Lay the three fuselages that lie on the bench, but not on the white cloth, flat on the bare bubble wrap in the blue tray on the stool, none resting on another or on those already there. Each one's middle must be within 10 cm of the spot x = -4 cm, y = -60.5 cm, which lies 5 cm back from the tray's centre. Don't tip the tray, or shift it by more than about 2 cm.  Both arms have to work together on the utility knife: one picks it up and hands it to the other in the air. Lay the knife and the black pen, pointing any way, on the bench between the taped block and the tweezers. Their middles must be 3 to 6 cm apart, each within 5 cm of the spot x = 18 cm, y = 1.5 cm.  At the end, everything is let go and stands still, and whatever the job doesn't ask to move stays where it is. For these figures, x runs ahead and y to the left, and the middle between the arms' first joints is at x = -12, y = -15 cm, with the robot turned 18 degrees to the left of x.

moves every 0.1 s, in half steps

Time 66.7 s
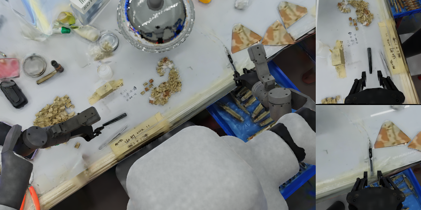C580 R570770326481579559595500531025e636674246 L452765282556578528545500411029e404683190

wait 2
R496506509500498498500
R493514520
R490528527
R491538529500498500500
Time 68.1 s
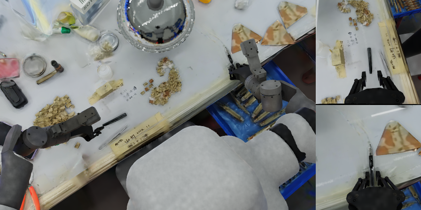C580 R567780335480578559595500533017e634685252 L452765282556578528545500411029e404683190

R501506494
R501504496
R501504496
R501504496
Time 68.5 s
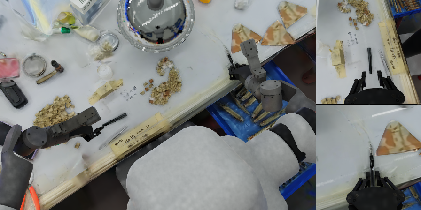C580 R567780334479578559594500533014e634685253 L452765282556578528545500411029e404683190

R501504496500500498485
R501504496500500498485
R501504496498500500491
R501504496498500500491
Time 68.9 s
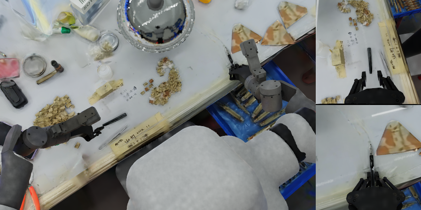C580 R567781334480579558594500533010e634685253 L452765282556578528545500411029e404683190

R501504496500500500491
R501496496
R501488494
R504474491
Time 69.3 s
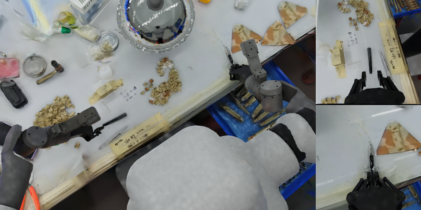C580 R567779334479578559594500533010e634684252 L452765282556578528545500411029e404683190

R505466488
R505472486
R507478486
R506490490
